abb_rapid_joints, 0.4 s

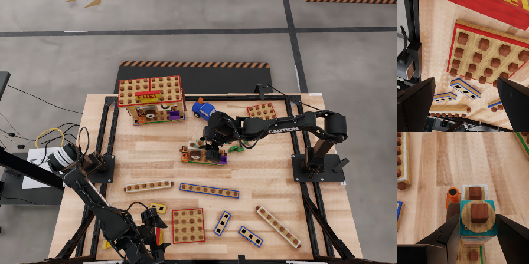R joints -9 100 65 -10 -3 -3, 71 3 139, 6 70 -71, 100 -10 -1, 31. L joints -51 106 73 -33 -26 116, -277 134 110, 0 -57 -82, 95 26 -18, 55. Camera -296 6 1050, 42 1 -91, 0 -100 -1
T_ROB_R: MoveAbsJ [-9.4,99.9,64.8,-9.8,-3.4,-2.9], vmax, fine, tool0;
T_ROB_R: g_MoveTo 30.7;
T_ROB_L: MoveAbsJ [-51.2,105.8,72.6,-32.7,-26.3,116.4], vmax, fine, tool0;
T_ROB_L: g_MoveTo 55.3;

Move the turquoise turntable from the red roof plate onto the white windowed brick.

T_ROB_R: MoveAbsJ [-9.2,100.7,62.9,-7.2,-3.0,-2.6], vmax, fine, tool0;
T_ROB_R: g_MoveTo 17.6;
T_ROB_L: g_MoveTo 54.7;
